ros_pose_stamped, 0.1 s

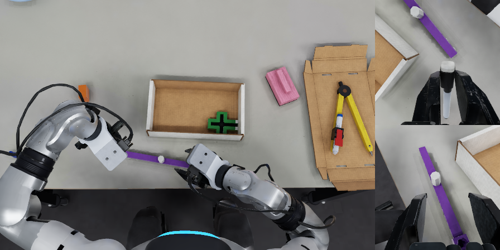R 229 19 77, 37 74 -56, 88 -47 -5, 44. L 259 168 107, -3 -30 -95, -65 73 -21, 14. Camera 60 6 938, 28 1 -96, 3 -100 0
right_pose: {position: {x: 0.2288, y: 0.0187, z: 0.0765}, orientation: {x: -0.764, y: -0.443, z: -0.392, w: 0.257}}
right_gripper: {position: 0.0442}
left_pose: {position: {x: 0.2587, y: 0.1679, z: 0.1069}, orientation: {x: 0.343, y: -0.927, z: 0.137, w: 0.067}}
left_gripper: {position: 0.0136}

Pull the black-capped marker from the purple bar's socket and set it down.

right_pose: {position: {x: 0.2288, y: 0.0300, z: 0.0747}, orientation: {x: -0.811, y: -0.400, z: -0.374, w: 0.206}}
right_gripper: {position: 0.0447}
left_pose: {position: {x: 0.2593, y: 0.1881, z: 0.0863}, orientation: {x: 0.301, y: -0.951, z: 0.075, w: 0.009}}
left_gripper: {position: 0.0000}
